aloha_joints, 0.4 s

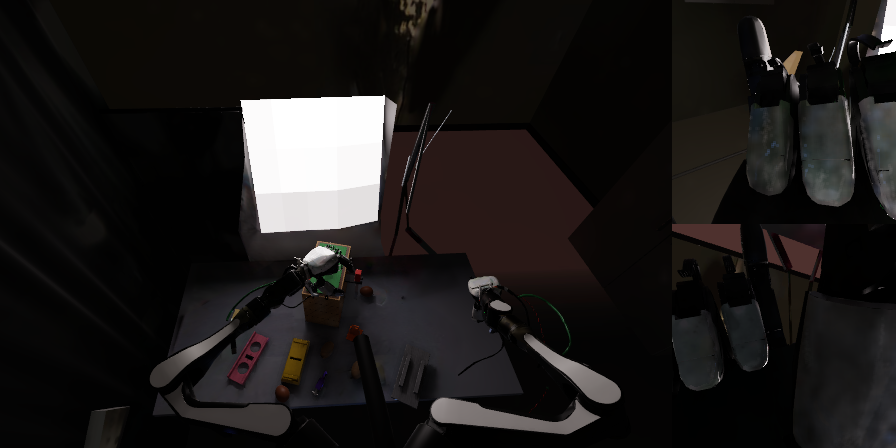R joints -35 -16 47 -64 -21 12, 377 -421 191, 0 0 -100, -97 25 0, 66, tips 15 115 75, 16 25 82, 19 75 9, 38 72 0, 53 70 -9. L joints -5 -45 42 -66 3 107, 394 33 329, -21 -85 -49, 84 -41 36, 57, tips 27 -115 71, 27 -32 75, 21 -77 4, 37 -74 -6, 52 -73 -17. Camera -126 69 1165, 67 -1 -74, 0 -100 1
[-0.081, -0.788, 0.731, -1.153, 0.054, 1.869, 0.61, 0.027, -0.115, 0.071, 0.027, -0.032, 0.075, 0.021, -0.077, 0.004, 0.037, -0.074, -0.006, 0.052, -0.073, -0.017, -0.619, -0.276, 0.818, -1.113, -0.367, 0.206, 0.69, 0.015, 0.115, 0.075, 0.016, 0.025, 0.082, 0.019, 0.075, 0.009, 0.038, 0.072, 0.000, 0.053, 0.070, -0.009]

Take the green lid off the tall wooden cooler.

[-0.161, -1.044, 1.112, 0.014, 0.420, 0.777, 0.57, 0.026, -0.115, 0.071, 0.027, -0.032, 0.075, 0.021, -0.077, 0.004, 0.037, -0.074, -0.006, 0.052, -0.073, -0.017, -0.800, -0.288, 0.931, -1.301, -0.248, 0.525, 0.66, 0.015, 0.115, 0.075, 0.016, 0.024, 0.082, 0.019, 0.075, 0.009, 0.038, 0.072, 0.000, 0.053, 0.070, -0.009]
